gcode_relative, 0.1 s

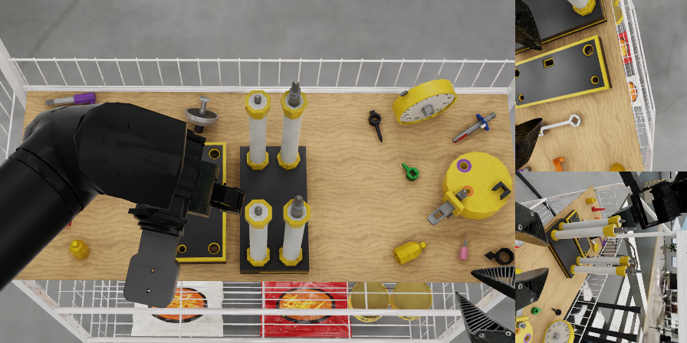R 425 -193 186, 60 72 -34, 77 -64 0, 27. L 565 120 68, 24 1 -97, 19 98 6, 79. Camera 238 30 1025, 35 0 -94, 1 -100 0

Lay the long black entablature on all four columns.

T1 G91 G1 X0.0 Y0.0 Z0.0 A0.0 B0.0 C0.0 S26.4
T2 G91 G1 X-5.4 Y-1.8 Z0.8 A-0.2 B1.9 C2.6 S79.4
